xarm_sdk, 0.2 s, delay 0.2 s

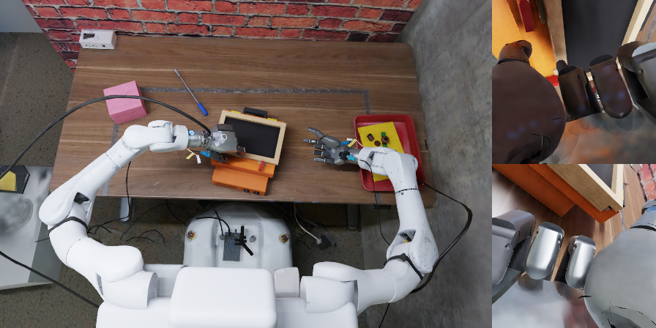R 533 -249 127, 36 93 -1, 1 0 100, 91, tips -33 -105 249, -33 -214 250, -3 -137 150, 18 -140 143, 34 -152 127. L 443 21 164, 7 -12 -99, 49 -86 14, 37, tips -48 143 239, -46 187 238, -19 146 142, 0 150 132, 19 159 122. Camera 29 -29 1306, 32 0 -95, 3 -100 1
right.set_servo_cartesian([532.6, -249.4, 126.8, 90.4, -0.4, 159.0])
right.set_gripper_position(827)
right.move_thumb(-33.4, -105.4, 249.3)
right.move_index(-33.0, -214.0, 249.7)
right.move_middle(-3.4, -137.1, 150.0)
right.move_ring(18.2, -140.1, 142.8)
right.move_little(34.1, -151.8, 126.8)
left.set_servo_cartesian([442.8, 21.2, 163.5, 172.0, 0.2, 29.8])
left.set_gripper_position(333)
left.move_thumb(-47.6, 142.6, 238.6)
left.move_index(-46.1, 187.1, 237.9)
left.move_middle(-19.0, 145.6, 141.8)
left.move_ring(-0.2, 150.5, 131.6)
left.move_little(19.0, 158.8, 122.1)

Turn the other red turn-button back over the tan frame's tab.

right.set_servo_cartesian([532.6, -249.3, 126.7, 90.4, -0.4, 159.0])
right.set_gripper_position(850)
right.move_thumb(-33.3, -105.6, 249.3)
right.move_index(-32.7, -213.4, 249.8)
left.set_servo_cartesian([442.7, 37.1, 158.9, 172.3, 0.2, 30.0])
left.set_gripper_position(359)
left.move_thumb(-47.5, 143.0, 238.5)
left.move_index(-46.0, 186.7, 237.8)
